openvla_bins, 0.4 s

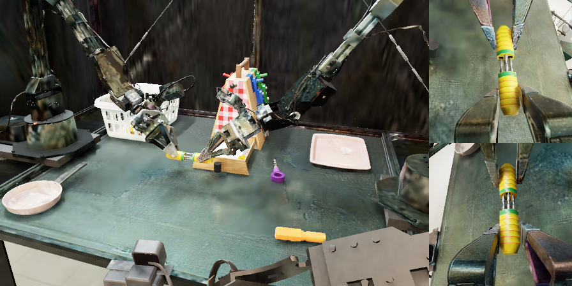R -21 32 792, -87 47 16, 25 15 96, 19. L -92 22 813, 67 69 -29, -28 -13 -95, 19. Camera 432, 0 -92 -40

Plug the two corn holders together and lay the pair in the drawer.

120 127 131 128 128 128 0 128 128 129 128 128 128 0
